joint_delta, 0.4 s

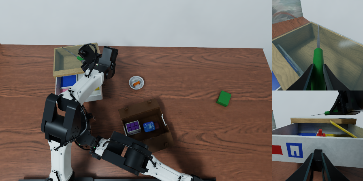R joints 69 148 83 75 52 -8, 338 235 110, 96 28 10, 28 -96 1, 14. L joints -19 125 98 -25 -61 -49, 533 228 177, 56 74 -37, 80 -60 0, 16. Camera 18 -35 879, 46 1 -89, 2 -100 -1

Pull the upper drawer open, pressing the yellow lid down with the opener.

R501499500500493497495 L499502503496506500484
